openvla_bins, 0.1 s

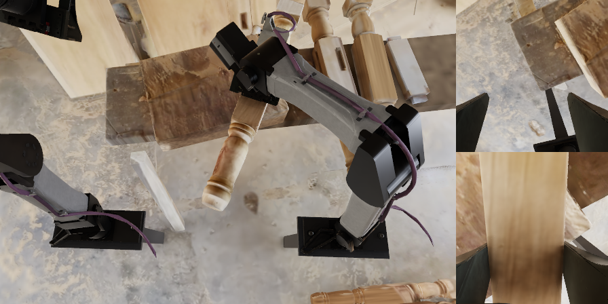R 74 -154 752, 21 -25 95, 93 34 -12, 66. L -342 -248 606, 16 -22 96, 95 29 -9, 87. Camera 815, 1 -30 -95

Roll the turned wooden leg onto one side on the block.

129 125 116 126 129 128 73 128 128 128 128 128 128 255
